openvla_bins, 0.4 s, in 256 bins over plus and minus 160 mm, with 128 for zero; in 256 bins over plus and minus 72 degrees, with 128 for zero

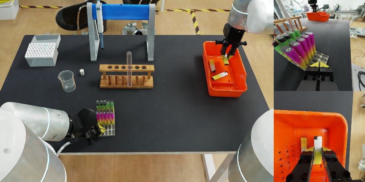R 422 -161 1173, -2 64 77, 100 5 -2, 21. L -135 155 953, 62 20 76, 44 71 -55, 0. Camera 859, 1 -63 -78

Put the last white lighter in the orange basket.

128 138 140 128 128 128 27 128 128 128 128 128 128 0
